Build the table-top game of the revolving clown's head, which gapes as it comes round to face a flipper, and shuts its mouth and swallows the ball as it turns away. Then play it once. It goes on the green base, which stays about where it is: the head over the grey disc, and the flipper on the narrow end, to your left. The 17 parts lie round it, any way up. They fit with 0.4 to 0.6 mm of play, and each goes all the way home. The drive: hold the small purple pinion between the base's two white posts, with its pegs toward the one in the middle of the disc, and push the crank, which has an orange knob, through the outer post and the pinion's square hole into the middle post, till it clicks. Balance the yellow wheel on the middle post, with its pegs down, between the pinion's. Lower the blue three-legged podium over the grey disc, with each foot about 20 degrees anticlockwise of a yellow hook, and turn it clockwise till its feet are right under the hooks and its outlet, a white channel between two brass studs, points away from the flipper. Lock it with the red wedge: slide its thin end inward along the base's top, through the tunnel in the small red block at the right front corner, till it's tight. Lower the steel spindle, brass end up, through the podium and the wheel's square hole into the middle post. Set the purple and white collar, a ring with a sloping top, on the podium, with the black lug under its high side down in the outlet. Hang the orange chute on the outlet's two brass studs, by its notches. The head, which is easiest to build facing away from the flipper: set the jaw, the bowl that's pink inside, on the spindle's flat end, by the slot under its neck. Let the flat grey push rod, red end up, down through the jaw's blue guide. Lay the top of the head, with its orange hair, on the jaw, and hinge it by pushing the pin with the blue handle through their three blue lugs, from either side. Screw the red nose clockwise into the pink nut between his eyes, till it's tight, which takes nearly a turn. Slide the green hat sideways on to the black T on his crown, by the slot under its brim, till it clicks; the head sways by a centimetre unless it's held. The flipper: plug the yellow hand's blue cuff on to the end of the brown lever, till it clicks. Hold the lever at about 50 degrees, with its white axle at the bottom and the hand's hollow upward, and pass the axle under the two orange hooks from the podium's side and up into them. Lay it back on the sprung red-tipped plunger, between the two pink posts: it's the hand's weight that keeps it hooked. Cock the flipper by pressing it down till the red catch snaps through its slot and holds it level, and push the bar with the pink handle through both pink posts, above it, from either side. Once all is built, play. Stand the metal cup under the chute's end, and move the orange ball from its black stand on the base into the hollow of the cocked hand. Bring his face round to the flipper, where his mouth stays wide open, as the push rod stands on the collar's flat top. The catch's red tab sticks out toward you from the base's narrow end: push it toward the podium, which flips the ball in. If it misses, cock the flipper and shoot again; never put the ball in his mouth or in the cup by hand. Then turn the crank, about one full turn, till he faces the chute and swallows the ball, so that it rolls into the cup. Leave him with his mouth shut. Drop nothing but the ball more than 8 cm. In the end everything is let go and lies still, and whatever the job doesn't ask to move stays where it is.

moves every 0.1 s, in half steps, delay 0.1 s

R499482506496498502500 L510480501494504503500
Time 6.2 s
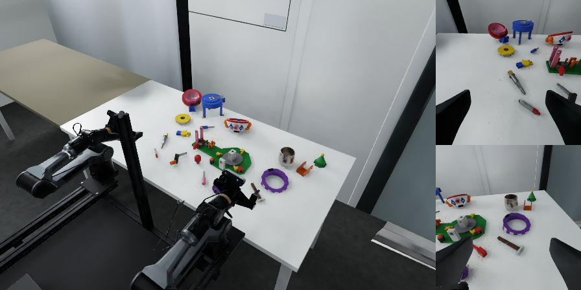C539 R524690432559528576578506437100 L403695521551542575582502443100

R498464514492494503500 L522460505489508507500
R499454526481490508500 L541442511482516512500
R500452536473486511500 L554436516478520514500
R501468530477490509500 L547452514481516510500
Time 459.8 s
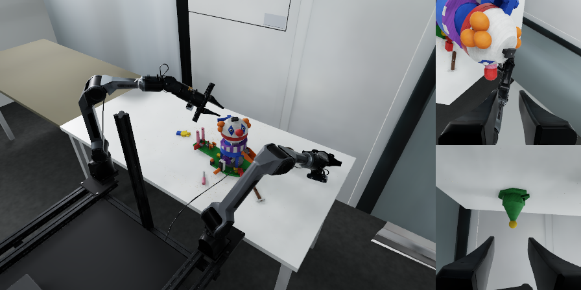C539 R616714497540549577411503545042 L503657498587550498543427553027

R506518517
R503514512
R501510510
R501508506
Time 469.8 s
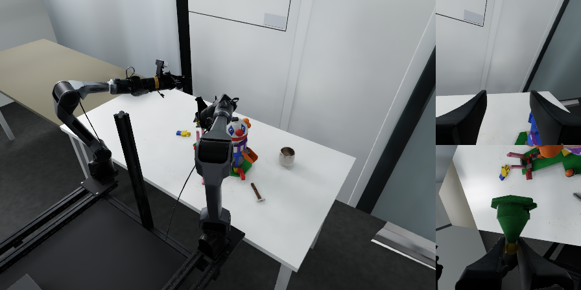C539 R476670489454575546543565438014 L468643542586513549551478417056

R483584476483480488490 L509520495532512516500
R485578476485482488490 L511522491536516518500
R492552485491488491490 L512526487538518519500
R497528494497492494490 L512528483540520519500
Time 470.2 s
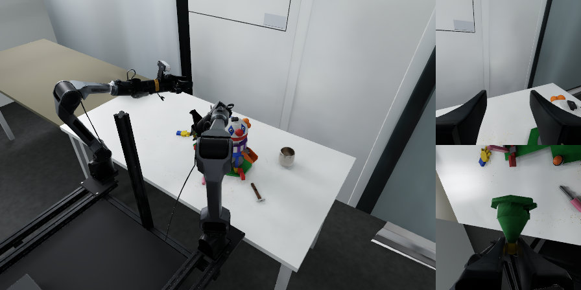C539 R473682485454582535553557437014 L469645540589512545545498411056

R502512498 L512530479540520519500
R502508500 L513532477540520519500
R504508500 L511534475538522519500
R504508500 L511536473538522519500
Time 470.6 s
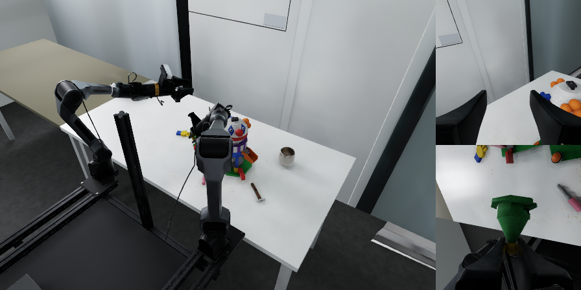C539 R473683485454582534554557438014 L471649536593511536533524409056

R502506498 L509540471536524518500
R502506498 L508542469536526518500
R500502500 L506542464536528518500
L504544462534528516500
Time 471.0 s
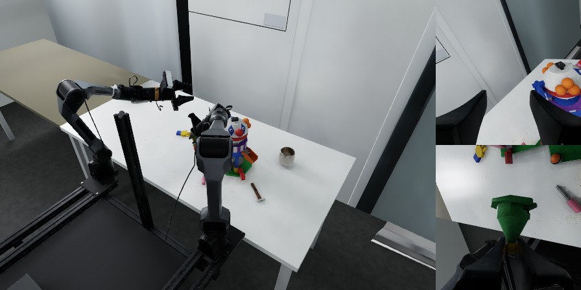C539 R473683485454582534555556438014 L472654530596513525517545412056

L503546460532528516500
L503550458532528516500
L499550456533530514500
L497552453531532514500
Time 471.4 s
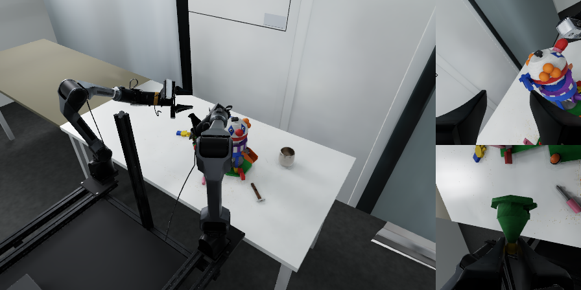C539 R473684485454582534555556438014 L472660522598517512499562422056

L494552449529534511500
L492554447529534511500
L490554445527536511500
L488554444527536509500
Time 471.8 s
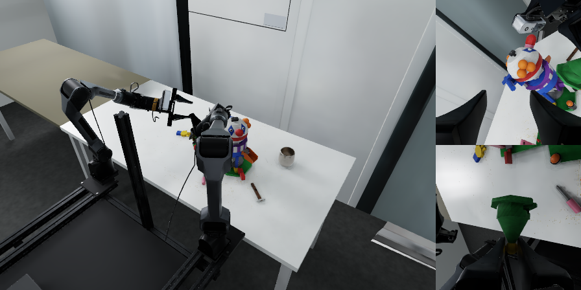C539 R473684485454582534555556438014 L471667513598522496481575436056

L485554440523538509500
L483554438521538507500
L489540456513528506500
L490536461512524503500
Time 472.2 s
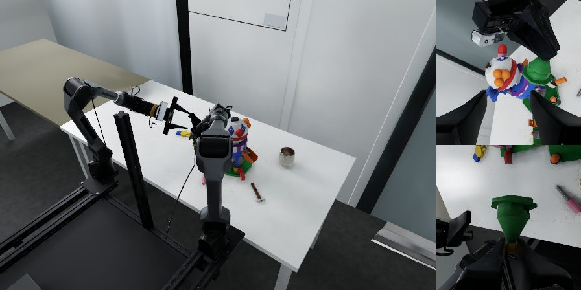C539 R473684485454582534555556438014 L469674503594526480467582453056

L492532463510522503500
L492532463510520503500
L494528467506518503500
L501524474502512502500
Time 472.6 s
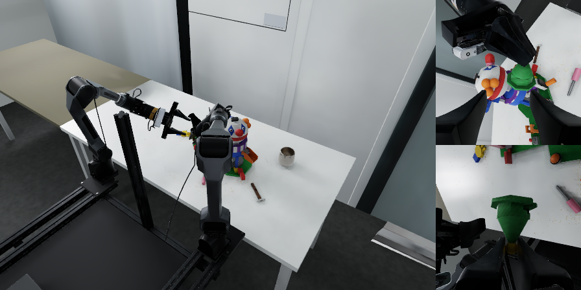C539 R473684485454582534555556438014 L468678498592528472462585462056

L507522479500508504500
L510520483500506504500
L512518487
L513518493
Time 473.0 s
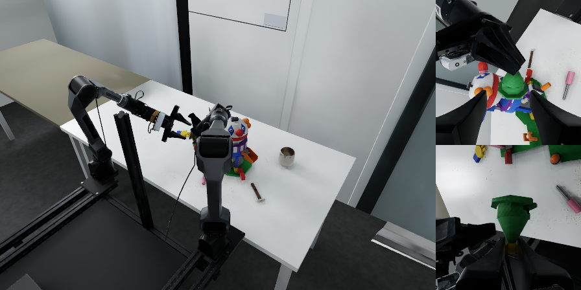C539 R473683485454582534555556438014 L469680494590529467460585466056

L515516496498500504500
L514516498
L510512501
L507506505
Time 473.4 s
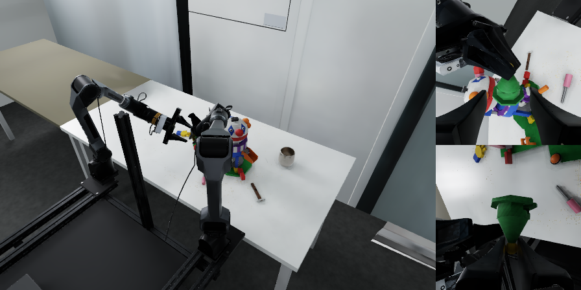C539 R473683485454582534555556438014 L470682493589530466458584466056

L507504507
L507504509
L505504509
L505504509
L505502507
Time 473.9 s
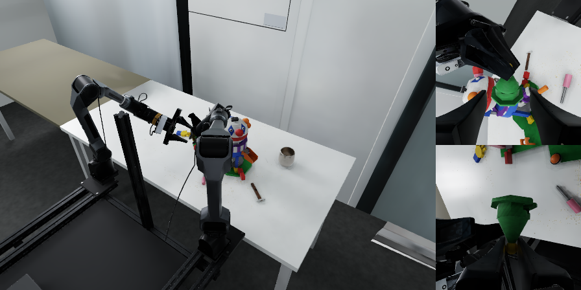C539 R473683485454582534555556438014 L470682493589530466458584466056

L504500504
hold
hold
hold
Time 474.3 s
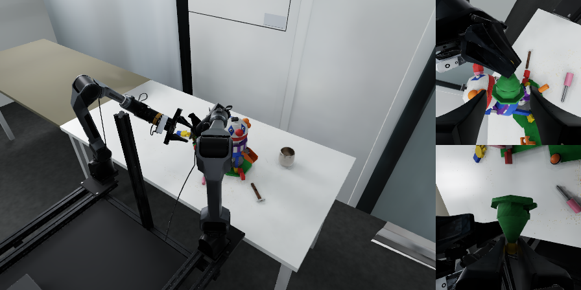C539 R473683485454582534555556438014 L471682493589530467458584465056

hold
L515504494500500500500
L528508487502498498500
L530508487
L527508491
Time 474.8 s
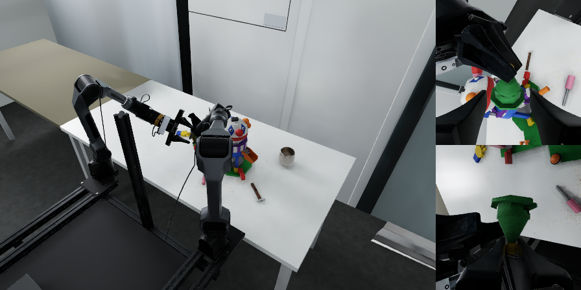C539 R473683485454582534555556438014 L474683492589530467459584464056

L525506495
L521506494
L517504496
L515504496
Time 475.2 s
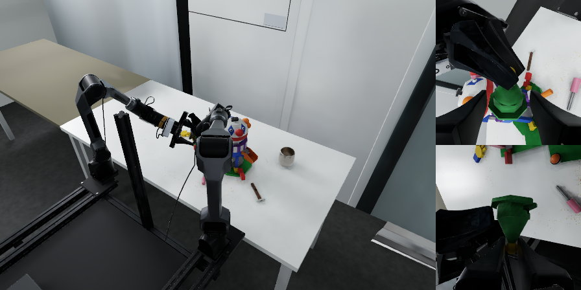C539 R473683485454582534555556438014 L478684491590530468459584464056

L515504494
L517504494
L512502497
L506500499504502498471
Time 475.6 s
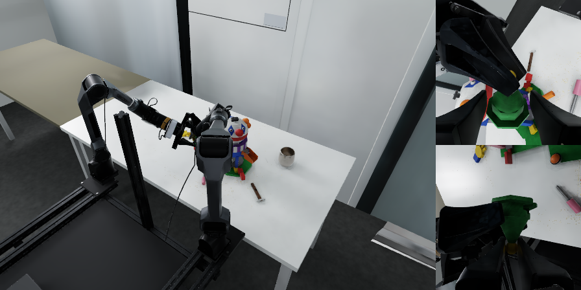C539 R473683485454582534555556438014 L480685490590530468459584464056

L502500500504502498471
L500500500502502498485
L500500498502502498489
L500500498504502498489
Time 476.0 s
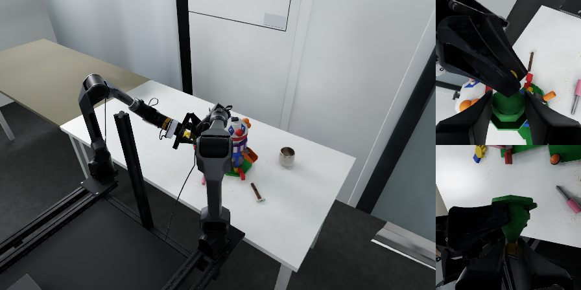C539 R473684485455582534555556438014 L481685490590530468459584464040

L498500500502502498489
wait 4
R500500500500500502514
R500500498500500502512
R500500498500500500508
hold
hold
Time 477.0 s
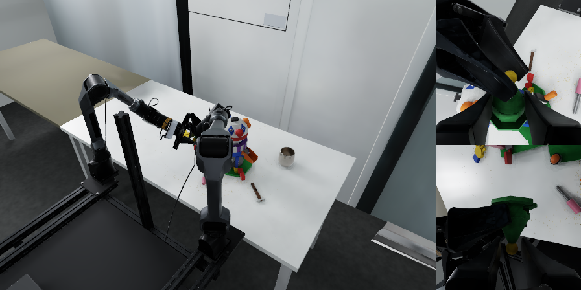C539 R473684485455582534555556438025 L481685490590530467460585467040

hold
R509486493
R520470486
R526458481
R527450479
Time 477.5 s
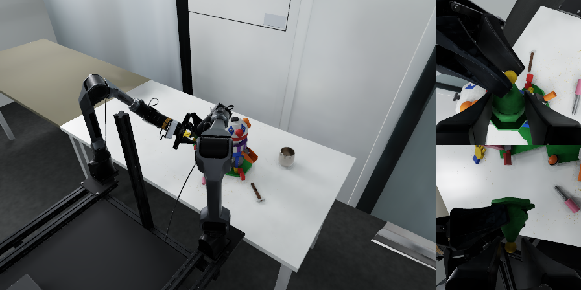C539 R475681484454582534554556437025 L481685490590530467459585466040

R518466484
R511482491
R506492497
R506494499
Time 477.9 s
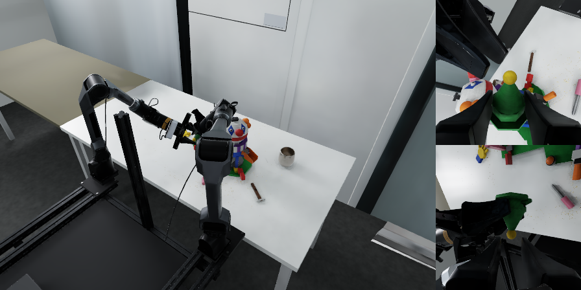C539 R477677482453582533554556438025 L481685490590530467459585466039

R506494499
R506494499
R504494498
R502496498
hold
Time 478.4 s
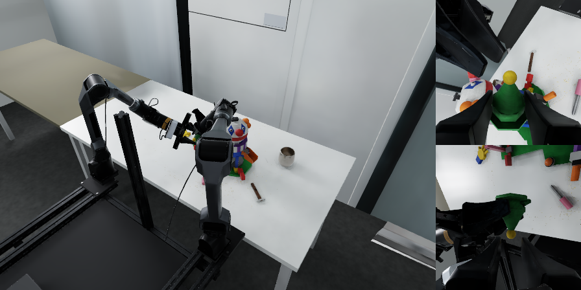C539 R477676482454582534555556438025 L481685490590530467459585466039

hold
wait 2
R521486492504508500500
R542470485506516503500
R559466475508526503500
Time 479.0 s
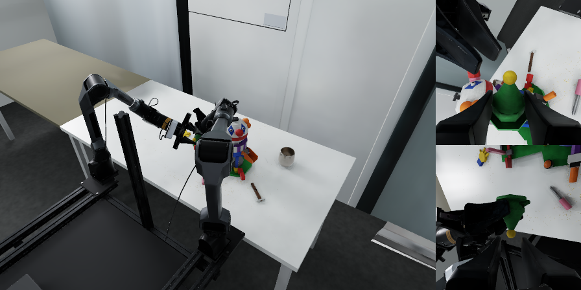C539 R481673481456581538552557437025 L481685490590530467459585466039

R566470467507530505500
R556480470507526505500
R556482468509528505500 L504476500500498500490
R558482465511532505500 L508454503498496500490
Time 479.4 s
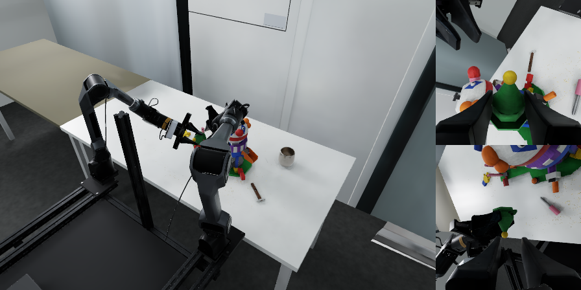C539 R492668476463579549541561432025 L480685489590530467459584465039

R546484471509526505500 L509450507
R543486473510526503500 L522440517495488493490
R544488471512528501500 L533432526491480491490
R542490471512528501500 L539430529489476489490
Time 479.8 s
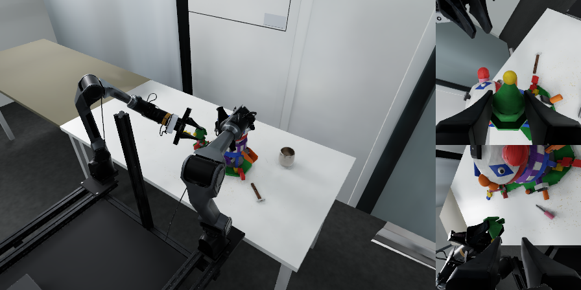C539 R501665470471576559529565430025 L483677491591528470462584461039

R546490467514532502500 L544424537483470488490
R553490462514538502500 L545422544478466485490
R539494472512528501500 L534438536483474488490
R538496468512530501500 L532440536479472488490
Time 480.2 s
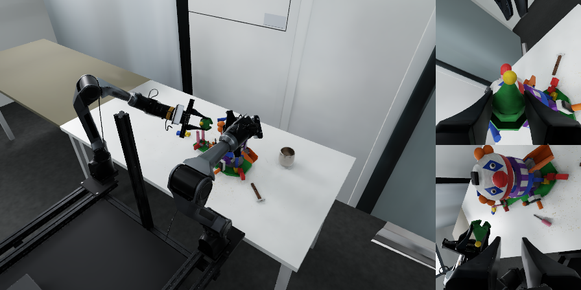C539 R509663463483572568517570430025 L489667497596520483474581448040

R541496462514534500500 L534440538475470489490
R539496462514534498500 L535438542467466488490
R532498469514530498500 L533440544465464488490
R520500484510518501500 L529452542463466490490
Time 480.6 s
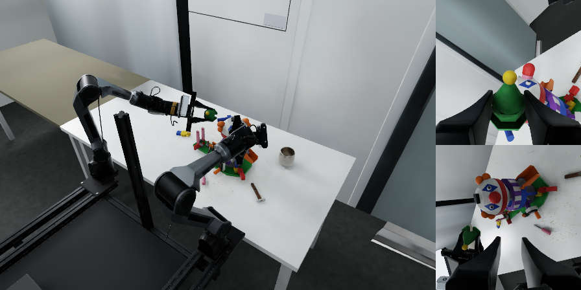C539 R515662456497567574505574433025 L494659503599513496488573433040

R510502497506508501500 L528462539461468493490
R504500502 L526472533460472495490
R502502504 L527482529460474497490
R502502504 L526492521458476499490
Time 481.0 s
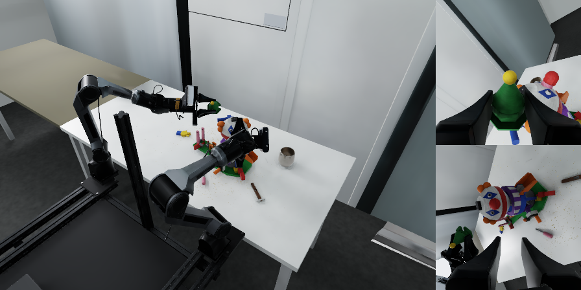C539 R516662455500566575503575434025 L498655508599510510503556418040

R502502504 L522498517456478501490
R502502504 L521504509455480503490
L522508503455482505490
L523514493453486505490
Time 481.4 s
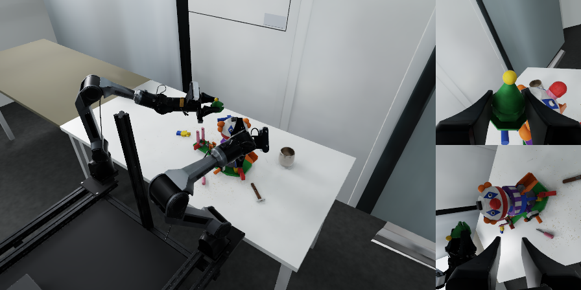C539 R516662456500565576503576435025 L501656510597515519513533407040

L524520487453488505490
L522526480455490505490
L523528478459492505490
L518522482469496504490
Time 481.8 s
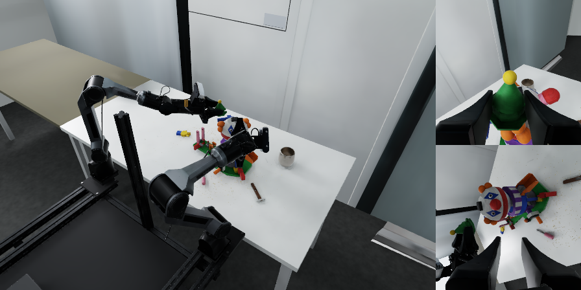C539 R516662456500565576503576435025 L504661508595523521520510402040

L516518486480498502490
L513516489488500501490
L513512489492500499490
L513510491494500497490
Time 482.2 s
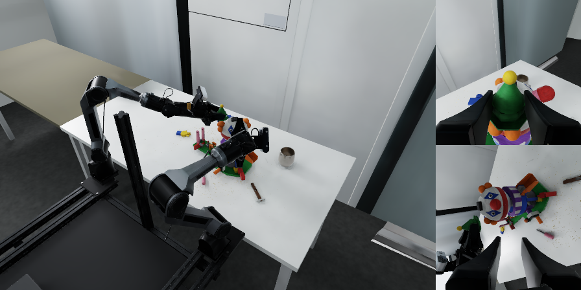C539 R516662456500565576503576435025 L505665507594527520521502402040

L513506491496500498490
L511508491494500497490
L509508491
L507502493
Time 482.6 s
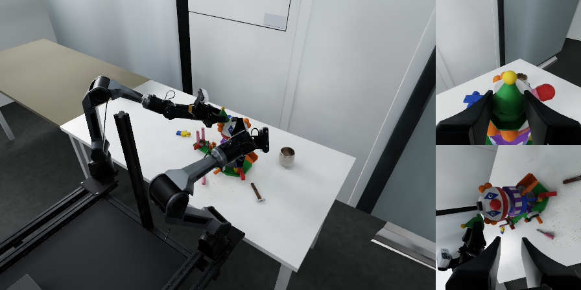C539 R516662456500565576503576435025 L507667507594528520521499402040

L505500495
L505498495
L505498495
L505498495
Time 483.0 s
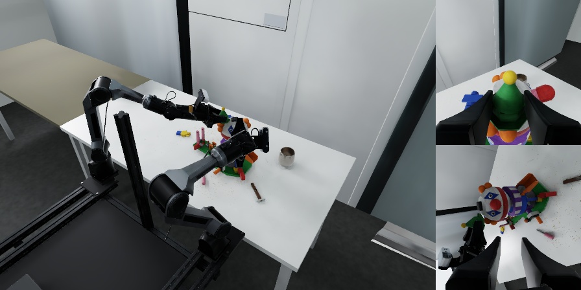C539 R516662456500565576503576435025 L507667507594527520522498402040

L505498495
L503498494
L502496496
L502496498
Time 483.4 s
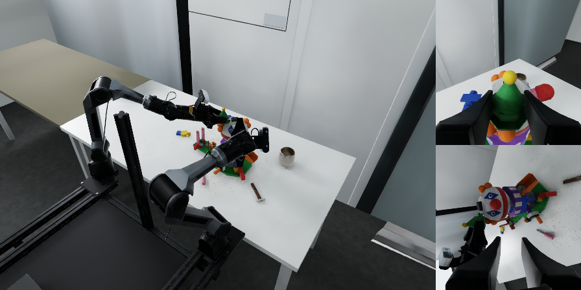C539 R516662456500565576503576435025 L507668506594527520521498402040

L502496498
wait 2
L500496502
hold
L504504504
L505512509
L509512509
L509508509
L511502507
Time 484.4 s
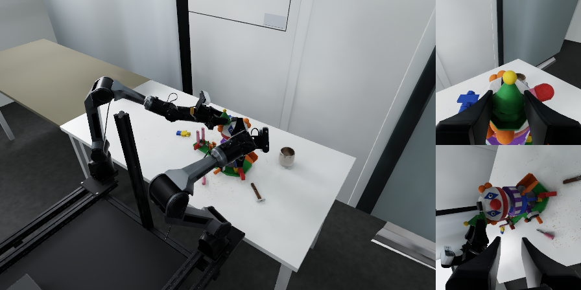C539 R516662456500565576503576435025 L509669506594527519520498402040

L513498510
L515500510
L515502510
L511500507
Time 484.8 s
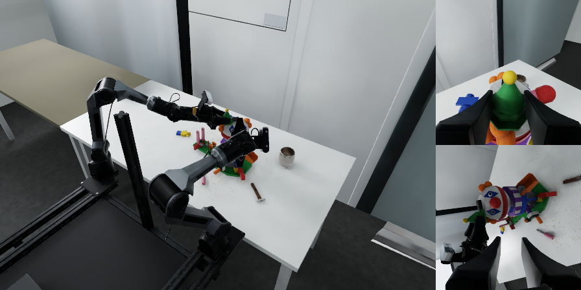C539 R516662456500565576503576435025 L511669507594526520521498402040

L505502507
L501500506
L499500506
L500500504
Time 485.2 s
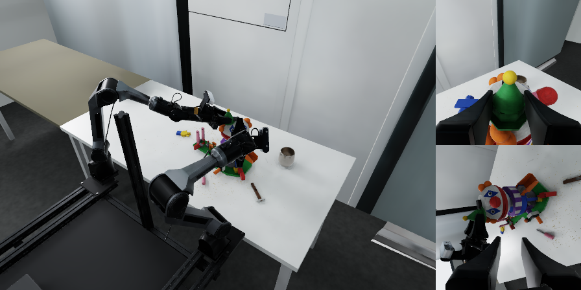C539 R516662456500565576503576435025 L512669507594527520521498402040

L500500504
L500500504
hold
hold
hold
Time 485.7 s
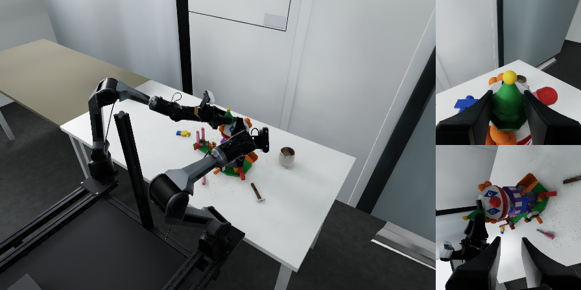C539 R516662456500565576503576435025 L512669507594527519521498402040

L504500500
L510500501498500500490
L512500499
L514500502
L516500504498498500490
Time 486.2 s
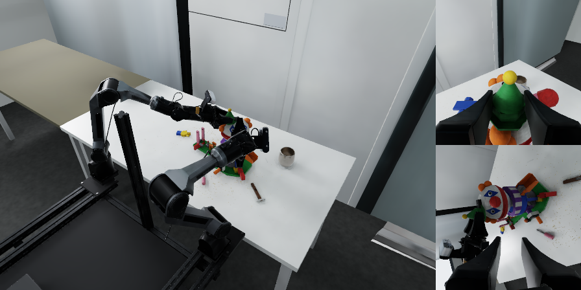C539 R516662456500565576503576435025 L514669507594527519521498402040

L514498504
L508500503
hold
hold
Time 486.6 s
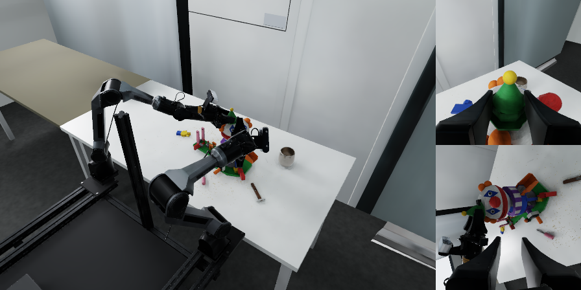C539 R516662456500565576503576435025 L515669508594527520521497402040

hold
L511498505
L519498508
L517498508
L515498506
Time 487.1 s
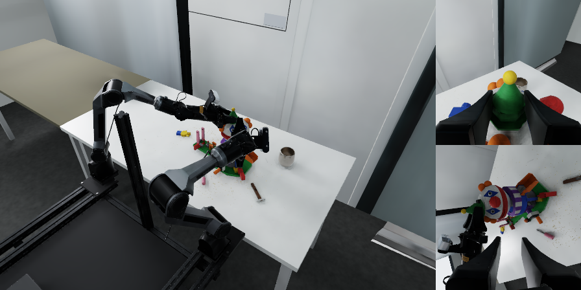C539 R516662456500565576503576435025 L518669508594527520521497402040

L515498506
L513498506
L515498506
L519498506
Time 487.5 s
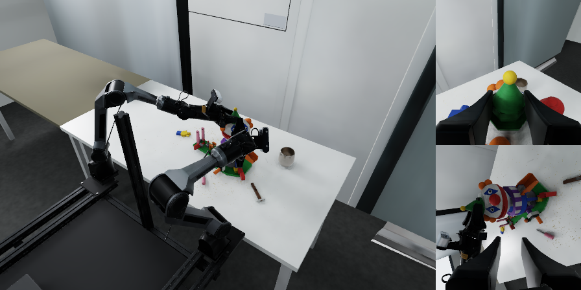C539 R516662456500565576503576435025 L520669509594529519521497402040

L519498506
L517498506
L511498505
L509498505
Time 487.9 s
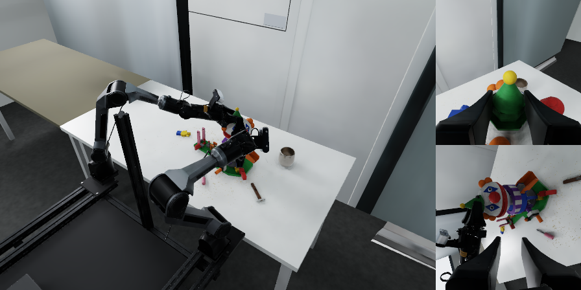C539 R516662456500565576503576435025 L521669509594529519521497402040

L507498505
L507498505
L507498505
L507498505
L507498505
L507498505
L507498505
L507498505
L507498505
L507498505
L510498503500498504490
L514500502497498510490
L517500506499498508490
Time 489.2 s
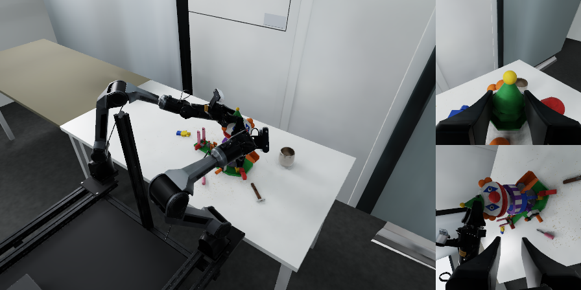C539 R516662456500565576503576435025 L522669509593531520522497402040

L515500508
L509502507
L511500507
L513500506
